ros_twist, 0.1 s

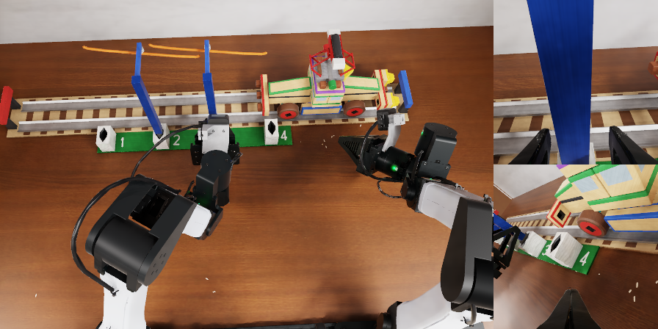R 394 -200 105, 60 73 -33, 44 -65 -62, 0. L 457 75 85, 98 -1 -21, -1 -100 -2, 40. Camera 29 22 899, 37 -1 -93, -4 -100 0

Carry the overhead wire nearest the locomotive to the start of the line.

right_twist: {linear: {x: 0.000, y: 0.000, z: 0.000}, angular: {x: 0.00, y: 0.00, z: 0.00}}
right_gripper: {position: 0.000}
left_twist: {linear: {x: -0.011, y: -0.003, z: 0.008}, angular: {x: -0.05, y: -0.02, z: -0.03}}
left_gripper: {position: 0.000}
